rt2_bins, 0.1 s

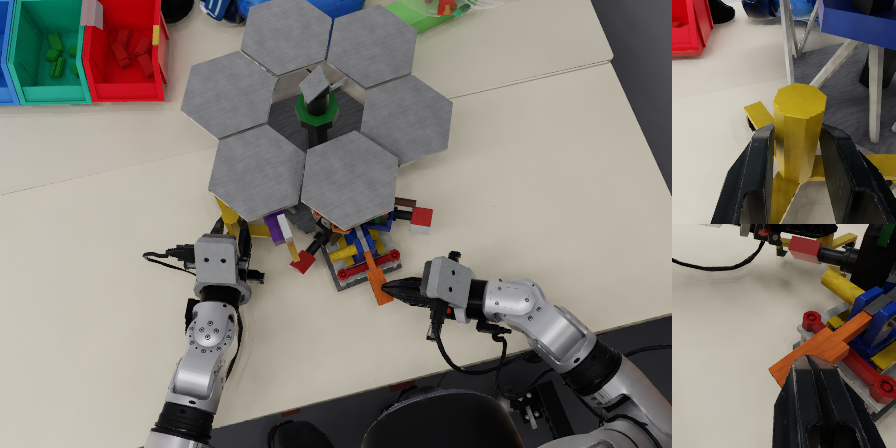R 254 -40 75, 39 84 -37, 91 -42 0, 0. L 387 143 66, 93 -27 -25, -28 -96 0, 23. Camera 83 70 929, 30 -7 -95, -22 -98 0

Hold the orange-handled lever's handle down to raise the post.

0 128 128 128 128 128 128 255 127 128 128 128 128 128 255
